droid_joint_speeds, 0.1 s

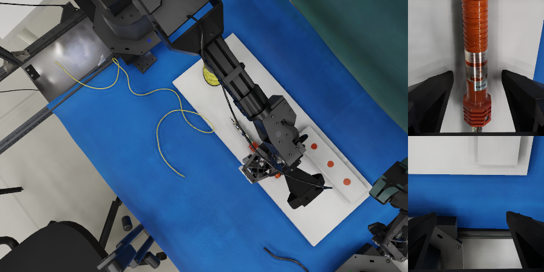R joints -33 -23 43 1 69 -35, 120 -285 151, -1 -2 -100, 100 3 -1, 64. L joints 4 39 -17 -1 65 3, 27 -43 30, -1 2 -100, -100 0 1, 41. Camera -107 35 713, 7 9 -99, 77 -64 0

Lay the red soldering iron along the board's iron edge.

[0.00, 0.00, 0.00, 0.00, 0.00, 0.00, 0.00, -0.05, -0.16, -0.22, 0.00, 0.42, -0.04, 0.35]
